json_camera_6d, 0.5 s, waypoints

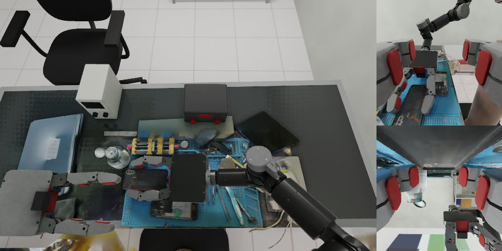R -190 181 700, -94 9 32, -5 91 -41, 70. L -186 189 499, 100 2 4, 0 93 -36, 95. Base. Camera 732, -2 -39 -92
{"right": {"position": [-0.190, 0.181, 0.700], "rotation": [0.332, 0.404, 0.852, -0.053, 0.910, -0.411], "gripper": 0.070}, "left": {"position": [-0.186, 0.189, 0.499], "rotation": [0.040, -0.364, -0.930, -0.005, 0.931, -0.365], "gripper": 0.095}, "base": [0.000, 0.000, 0.000]}

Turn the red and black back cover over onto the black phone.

{"right": {"position": [-0.189, 0.181, 0.700], "rotation": [0.337, 0.401, 0.852, -0.047, 0.911, -0.410], "gripper": 0.069}, "left": {"position": [-0.186, 0.189, 0.498], "rotation": [0.043, -0.365, -0.930, -0.003, 0.931, -0.366], "gripper": 0.096}, "base": [-0.001, 0.000, 0.000]}
